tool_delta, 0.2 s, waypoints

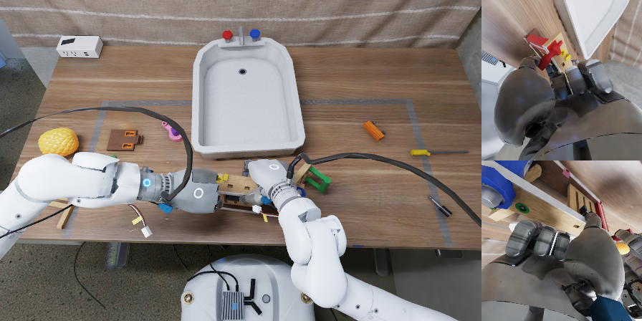R 4 715 290, -25 97 6, -14 2 -99, 45, tips -54 -135 235, -51 -192 235, -20 -142 134, 1 -143 131, 21 -149 123. L -97 701 255, -4 88 48, 99 -4 17, 15, tips -62 153 217, -63 178 218, -32 149 122, -11 150 120, 9 156 112. Camera 845, -1 89 46, 100 1 0

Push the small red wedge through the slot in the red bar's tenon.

R499510508499500500455t500500500i500500500m500500500 L512500501500500499485t500499500i500500500r500500500
